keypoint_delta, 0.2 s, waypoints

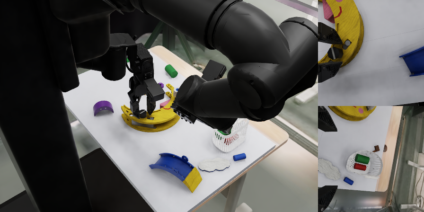R 165 722 706, 34 82 46, 80 1 -60, 108. L -54 826 856, 0 100 0, -89 0 -45, 41. Camera 898, 0 68 73, 100 0 0

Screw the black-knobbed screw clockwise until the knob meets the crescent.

R500500500 L500500500537500519464500482
